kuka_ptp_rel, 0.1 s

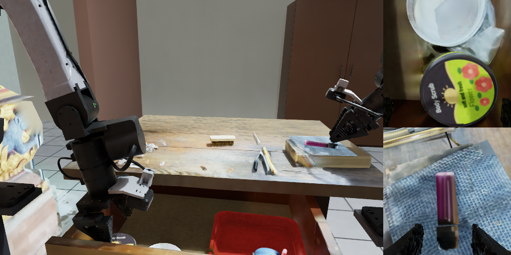R joints -11 93 51 -42 -41 -81, 291 -343 70, 20 63 -75, 95 -32 -1, 43. L joints -81 101 30 -7 -1 12, 42 144 -64, 4 -21 -98, -100 5 -5, 93. Camera -409 -67 287, 95 12 -29, 13 -99 0

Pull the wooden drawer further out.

R: PTP_REL {A1 0.59, A2 -1.66, A3 1.61, A4 -2.08, A5 1.98, A6 2.70}
R: GRIP(44.2)
L: PTP_REL {A1 1.92, A2 1.58, A3 1.63, A4 -1.12, A5 2.41, A6 2.05}
L: GRIP(94.0)
